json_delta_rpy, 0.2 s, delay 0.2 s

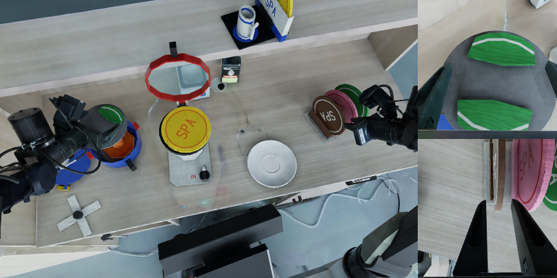R 300 -455 135, 59 11 -80, 17 -98 -1, 22. L 503 169 170, 61 -57 -56, -68 -73 0, 91. Camera 140 0 792, 34 -12 -93, -32 -95 0

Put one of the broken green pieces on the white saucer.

{"right": {"position": {"x": 0.3, "y": 0.3, "z": 0.0}}, "left": {"position": {"x": 0.2, "y": 0.6, "z": -1.3}, "rotation": {"roll": 0.1, "pitch": 0.2, "yaw": 0.0}, "grip": 0.88}}
